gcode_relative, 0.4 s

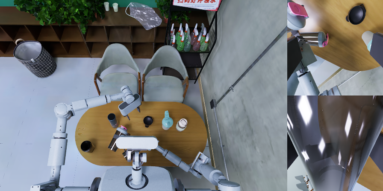R 380 177 165, 32 76 -56, -13 -55 -82, 81. L 509 53 367, -12 -12 -99, 65 -76 1, 87. Camera 65 -22 1526, 46 0 -89, 1 -100 0

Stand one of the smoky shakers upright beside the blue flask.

T1 G91 G1 X54.8 Y-5.9 Z-17.6 A-3.9 B-17.0 C2.5 S40.3
T2 G91 G1 X0.0 Y0.0 Z0.0 A0.0 B0.0 C0.0 S87.6
